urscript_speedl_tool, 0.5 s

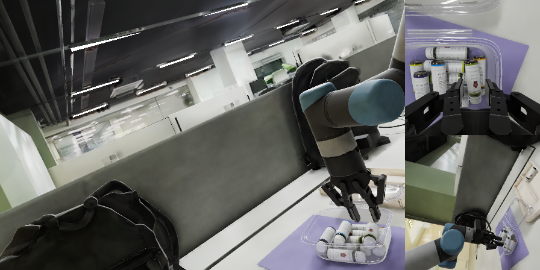R 244 350 601, 1 100 0, 72 -1 -69, 32. Camera 435, -3 7 100, 92 40 0

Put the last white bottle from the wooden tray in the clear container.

speedl(in_tool([0.229, -0.066, -0.035, 0.00, -0.01, 0.24]), a=5)
rq_move(124)
